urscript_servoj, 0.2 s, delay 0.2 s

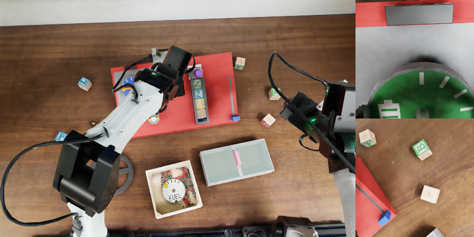R joints -7 62 62 -54 0 33, 289 -286 230, 60 -7 -80, -50 -82 -30, 88. L joints -30 114 90 -40 -17 -30, 441 51 111, 50 4 -87, 10 -99 1, 68. Camera 34 36 895, 36 -2 -93, -4 -100 1
servoj([-0.1183, 1.0890, 1.0882, -0.9358, 0.0014, 0.5694]) # right
rq_move(29) # right
servoj([-0.5296, 1.9825, 1.5644, -0.6933, -0.2973, -0.5227]) # left
rq_move(81) # left

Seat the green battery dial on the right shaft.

rq_move(28) # right
servoj([-0.5269, 1.9950, 1.5656, -0.6834, -0.2984, -0.5209]) # left
rq_move(185) # left
